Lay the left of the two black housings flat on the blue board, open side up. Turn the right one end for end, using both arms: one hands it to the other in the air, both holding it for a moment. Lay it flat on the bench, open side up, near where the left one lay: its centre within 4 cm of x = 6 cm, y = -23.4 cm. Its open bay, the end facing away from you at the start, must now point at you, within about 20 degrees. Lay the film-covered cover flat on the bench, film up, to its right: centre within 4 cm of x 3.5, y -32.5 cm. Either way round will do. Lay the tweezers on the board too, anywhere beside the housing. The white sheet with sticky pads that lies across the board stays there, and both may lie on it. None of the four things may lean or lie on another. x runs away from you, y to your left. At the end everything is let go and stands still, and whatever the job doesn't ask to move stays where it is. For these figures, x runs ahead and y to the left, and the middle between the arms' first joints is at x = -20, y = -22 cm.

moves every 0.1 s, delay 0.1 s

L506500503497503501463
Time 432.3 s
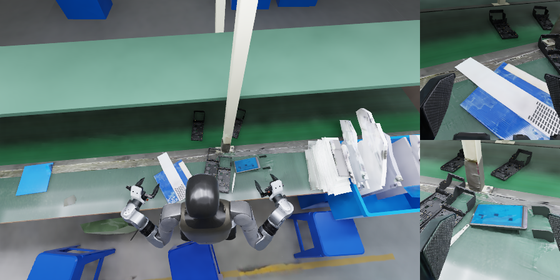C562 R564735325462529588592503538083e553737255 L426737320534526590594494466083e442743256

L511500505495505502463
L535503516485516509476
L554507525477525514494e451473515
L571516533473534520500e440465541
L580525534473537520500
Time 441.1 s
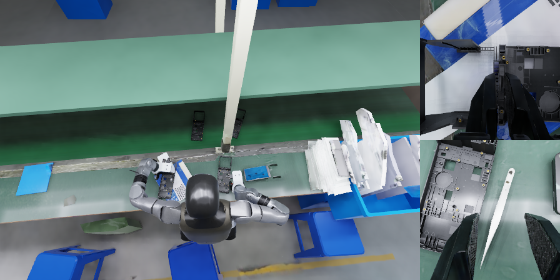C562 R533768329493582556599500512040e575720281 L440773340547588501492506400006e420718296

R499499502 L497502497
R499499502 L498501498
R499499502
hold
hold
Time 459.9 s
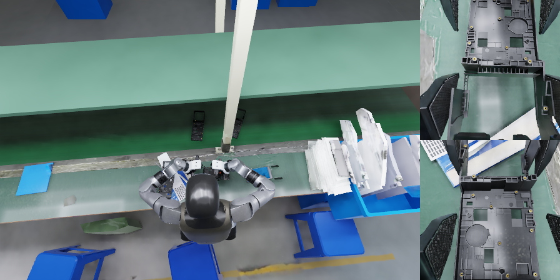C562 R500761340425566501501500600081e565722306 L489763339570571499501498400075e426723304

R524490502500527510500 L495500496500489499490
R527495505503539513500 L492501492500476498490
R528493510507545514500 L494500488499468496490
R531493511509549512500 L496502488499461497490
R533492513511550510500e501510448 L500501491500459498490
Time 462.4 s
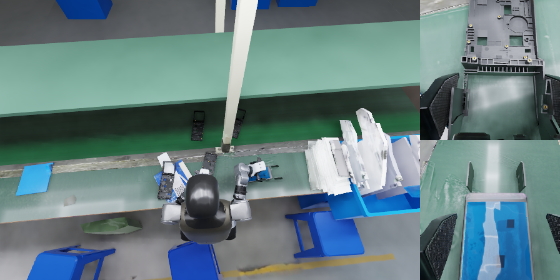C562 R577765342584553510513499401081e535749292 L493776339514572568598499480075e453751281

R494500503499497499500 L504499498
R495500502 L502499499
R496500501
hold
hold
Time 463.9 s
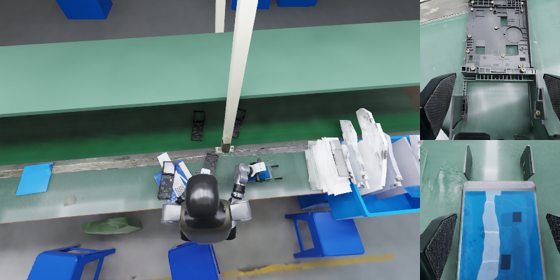C562 R578772343582557509512498401081e531748293 L495773340517569570598498478081e453751282

R504511501 L489471512509504498500
R503506502500500502500 L475476507506507499500
R502503502e494499504 L456476498502515499500
R502501502e493499504 L445472494501520499500
L439469491499522500500
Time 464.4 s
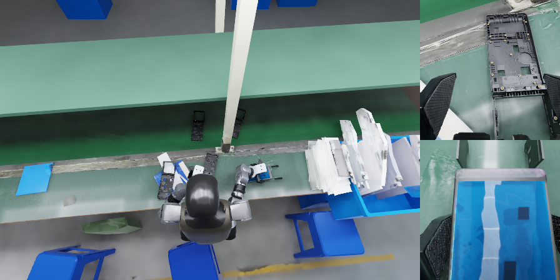C562 R579777343580560508512498401081e531748294 L485762343526562574594501467081e443747284

R503498500 L443466490497522499500
R501498502501500499477 L458470493498517498500
R500499502501500500477 L468474497500512499500
R499497502501500500481 L482482504502505499500
R499494501501500500481 L484489509503499502500
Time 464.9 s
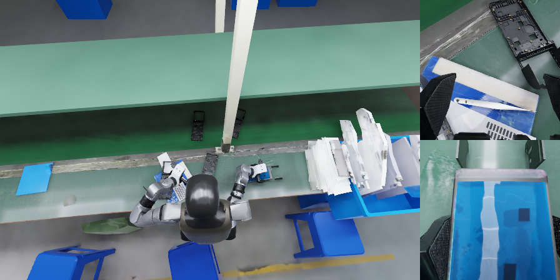C562 R580777342580559508511498401077e530748294 L467753336547566558580496440081e420729277

R500484501501500500481 L490494508503497501500
R500476501 L490496506502497502500
R499477501e493497507 L491497506502497502500
R500481500e492497507 L491496507502497502500
R502490498 L493498505501498501500
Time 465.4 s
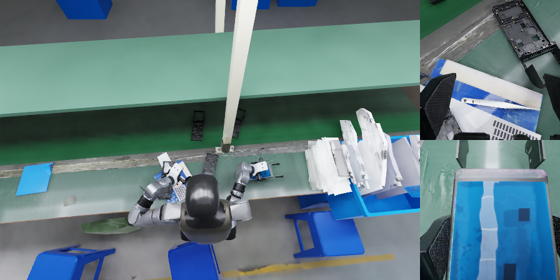C562 R579770343580560509512499401077e529748295 L465751337547565559580497440081e420727276

R503495499 L495499503
L497500502
hold
hold
hold
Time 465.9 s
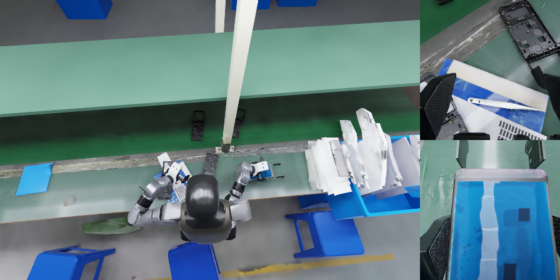C562 R579768343580560508511498401077e528747296 L464751338546565561581498441081e419727276

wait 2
R501500503500497500490
R502500506500494500490
R502500515500482501490
R500501522500472502490
R490501525500462503490
R478502524500457504490
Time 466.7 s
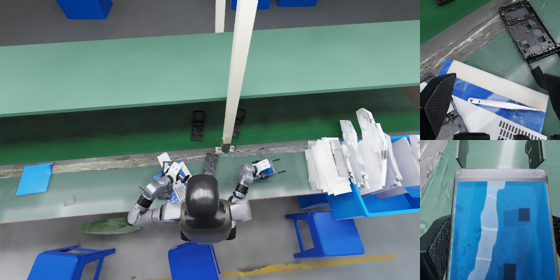C562 R581767347577559525533498406077e532748293 L464751338546565561581498441081e419727276

R461502517500454503490
R450501511501453502490
R432500502502453502490
R422498496503454502490e507498461
R407499487503455502490e502496459
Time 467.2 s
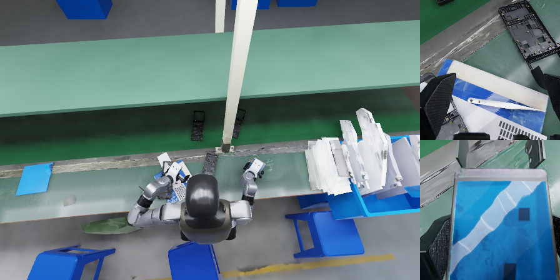C562 R563769352542561567585500447077e541749280 L464751338546565561581498441081e419727276

R402498480504457501490
R416503479504466501490
R432506483505475502490
R462513490503487502490
R483519495501495501490
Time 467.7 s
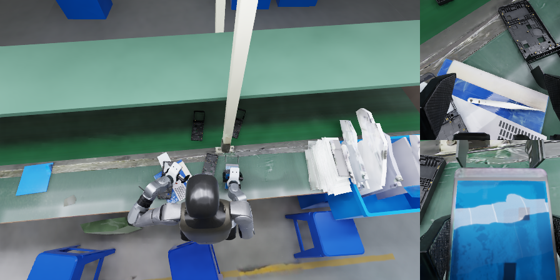C562 R528770345500558582600503497077e543747266 L464751338546565560581498441081e419727276

R497519497
R502517497
R502512497
R503509498
R503506497
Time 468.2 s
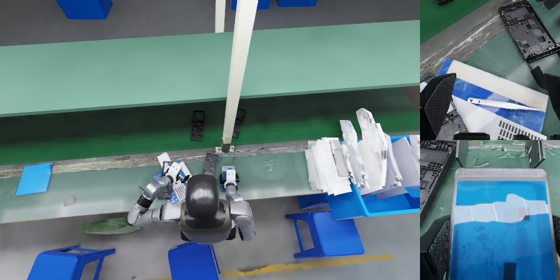C562 R525775344498556583600503501077e543746265 L464751338546565560581498441081e419727276

R503506496
R503505496
R503505496
R503505496
R503505496
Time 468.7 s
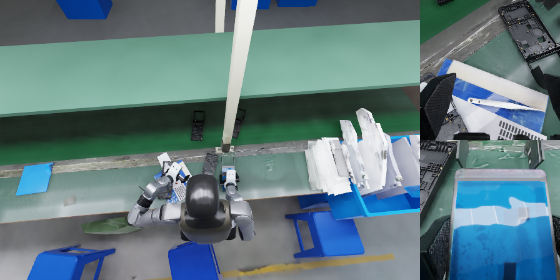C562 R525776344498556583600503500077e543746264 L464751338546565560581498441081e419727276

R502504497
R501503498
R501502499
R501501499
R502501499
hold
R501501499500500500514
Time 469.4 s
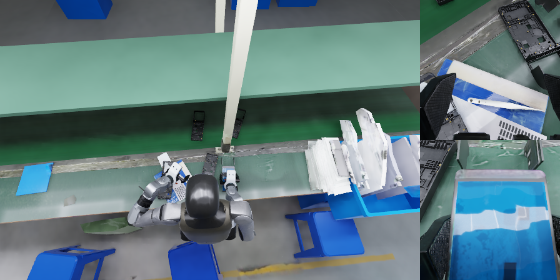C562 R525776344498556583600504500077e543746264 L464751338546565560581498441081e419727276

R500500500500500500505
hold
R499494504
R499485506503500501500
R499478508503500501500
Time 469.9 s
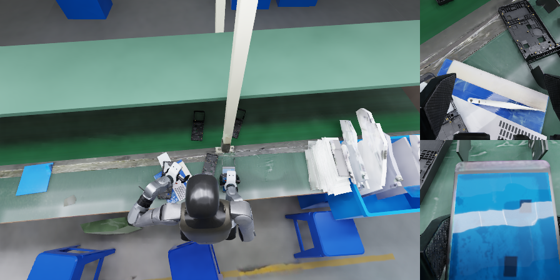C562 R526777343498558581600503500081e543746264 L464751338546565560581498441081e419727276

R501472508
R502471508502499500500
R515474510501493500500
R528479512501488500500
R542482515500483500500
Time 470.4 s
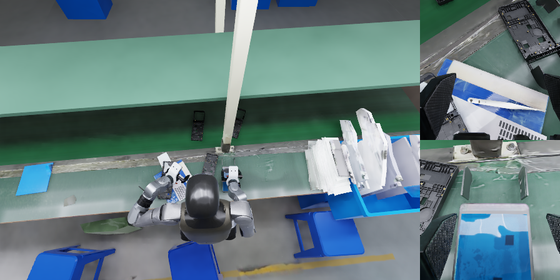C562 R529767347495556583600502504081e545746268 L464751338546565560581498441081e419727276

R547481516500482501500
R538486513500487502500
R525488510501493503500
R511492507502498503500
R507494505
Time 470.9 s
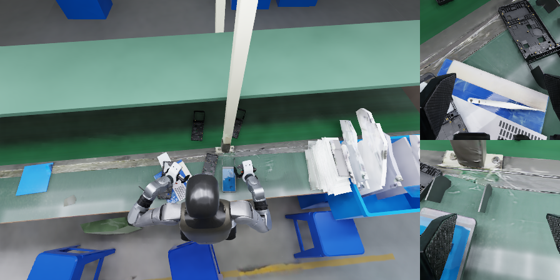C562 R543762351477557579597504525081e560739273 L464751338546565560581498441081e419727276

R504495504
R504496503
R504496503
R504496503
R503497502
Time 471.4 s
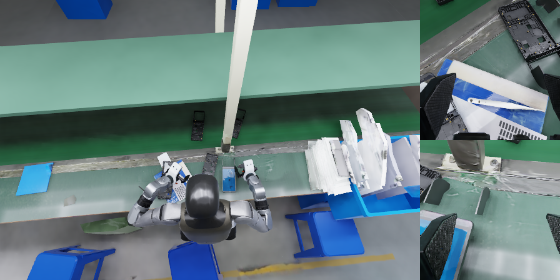C562 R544761352477556580597505525081e561739273 L464751338546565560581498441081e419727276

R502498502
hold
hold
hold
hold
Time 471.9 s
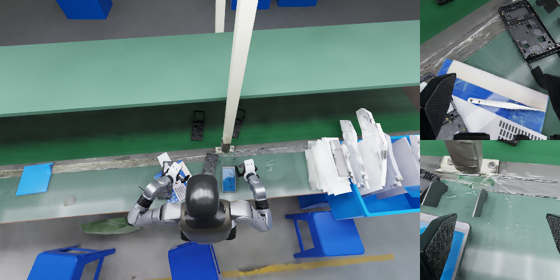C562 R544761353477555580597505524081e561739273 L464751338546565560581498441081e419727276

hold
hold
hold
hold
hold
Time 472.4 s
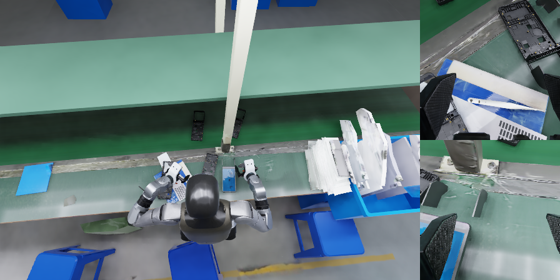C562 R544761353477555580597505525081e561739273 L464751338546565560581498441081e419727276

hold
hold
hold
hold
hold
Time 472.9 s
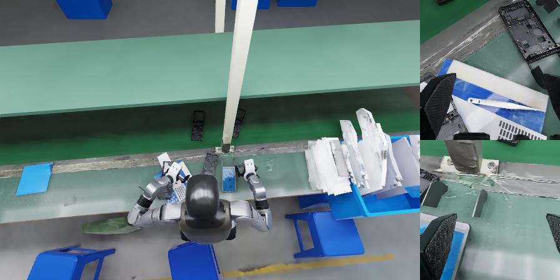C562 R544761353477555580597505524081e561739273 L464751338546565560581498441081e419727276

done
